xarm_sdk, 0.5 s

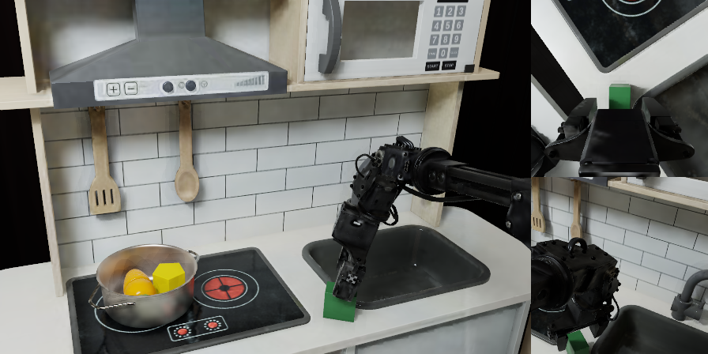R 280 -7 53, 14 21 -97, 81 -59 -1, 50. Camera -193 332 420, 84 -40 -38, -42 -91 3
arm.set_servo_cartesian([280.2, -7.3, 53.5, -179.5, -14.5, 53.7])
arm.set_gripper_position(850)

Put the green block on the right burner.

arm.set_servo_cartesian([280.2, -6.8, 24.9, -179.5, -14.5, 53.8])
